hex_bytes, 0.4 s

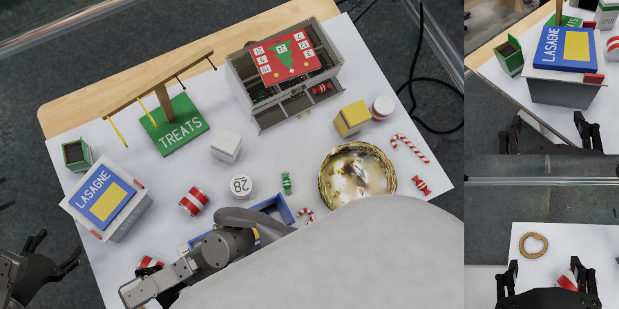R -166 932 -33, -64 68 -36, -49 0 87, 72. L -342 924 74, 35 50 79, 91 1 -41, 72. Camera 1012, 0 96 27, 100 0 0

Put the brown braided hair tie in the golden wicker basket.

8497A388E8687FC7A7000800800800800800800000
